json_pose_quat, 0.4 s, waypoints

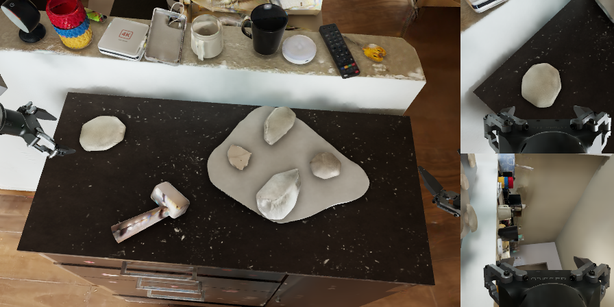R 379 -351 232, 77 60 24, -16 -18 97, 101. L 542 386 72, 28 -42 -87, -84 -54 -1, 101. Camera 81 24 862, 45 -1 -89, -3 -100 0
{"right": {"position": [0.379, -0.351, 0.232], "rotation": [0.331, 0.283, 0.549, 0.713], "gripper": 0.101}, "left": {"position": [0.542, 0.386, 0.072], "rotation": [0.121, 0.848, -0.461, 0.230], "gripper": 0.101}}

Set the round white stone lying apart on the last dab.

{"right": {"gripper": 0.102}, "left": {"position": [0.577, 0.335, 0.044], "rotation": [0.126, 0.837, -0.484, 0.225], "gripper": 0.102}}
